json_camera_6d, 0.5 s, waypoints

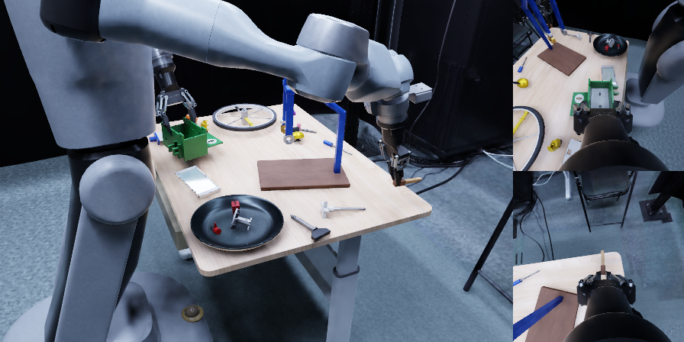R 350 26 1112, 23 79 56, 25 51 -82, 14. L -212 -118 1286, 30 95 7, -80 29 -52, 76. Camera 628, -1 -87 -49
{"right": {"position": [0.350, 0.026, 1.112], "rotation": [0.939, -0.335, 0.081, 0.253, 0.511, -0.821], "gripper": 0.014}, "left": {"position": [-0.212, -0.118, 1.286], "rotation": [0.520, -0.098, -0.848, -0.801, 0.287, -0.525], "gripper": 0.076}}

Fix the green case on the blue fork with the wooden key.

{"right": {"position": [0.264, -0.022, 0.976], "rotation": [0.968, -0.246, 0.051, 0.238, 0.831, -0.502], "gripper": 0.000}, "left": {"position": [-0.063, -0.192, 1.294], "rotation": [0.720, -0.291, -0.631, -0.473, 0.460, -0.752], "gripper": 0.063}}
